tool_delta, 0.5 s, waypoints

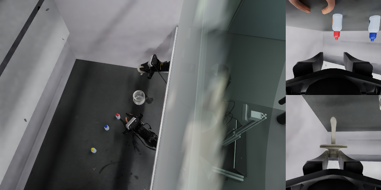R -3 1097 723, -87 42 25, -27 1 -96, 22. L -111 1190 415, -72 24 66, -67 4 -74, 44. Camera 1295, 0 90 43, 100 0 0

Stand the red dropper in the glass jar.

R500500500500500500478 L500509532495498503496
